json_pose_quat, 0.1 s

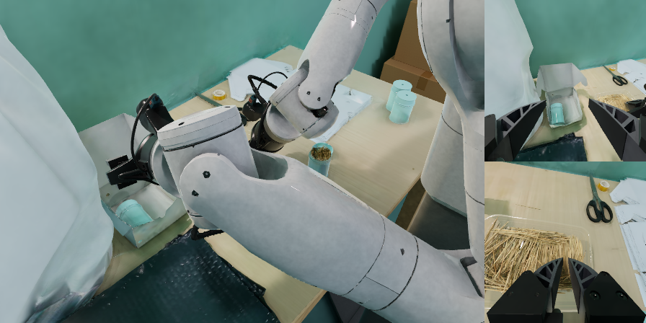R 383 39 38, 55 -14 -82, -3 -99 15, 10. L 365 313 222, 80 -21 -57, -26 -97 0, 80. Camera -36 539 616, 49 -54 -68, -74 -68 0
{"right": {"position": [0.383, 0.039, 0.038], "rotation": [0.077, 0.954, 0.007, 0.289], "gripper": 0.010}, "left": {"position": [0.365, 0.313, 0.222], "rotation": [0.060, 0.878, -0.114, 0.462], "gripper": 0.080}}

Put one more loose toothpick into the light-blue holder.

{"right": {"position": [0.383, 0.040, 0.035], "rotation": [0.076, 0.954, 0.008, 0.290], "gripper": 0.008}}
